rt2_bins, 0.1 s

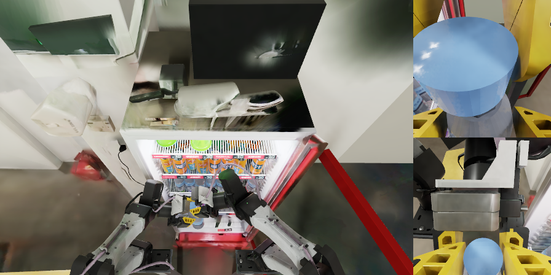R 157 38 647, -3 90 -43, 100 4 2, 29. L 155 44 577, 4 -91 -41, -100 -4 0, 51. Camera -99 -22 1448, 57 1 -82, 1 -100 -1

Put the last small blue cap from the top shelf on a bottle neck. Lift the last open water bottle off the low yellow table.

0 128 128 128 127 129 128 255 128 128 128 128 128 128 224
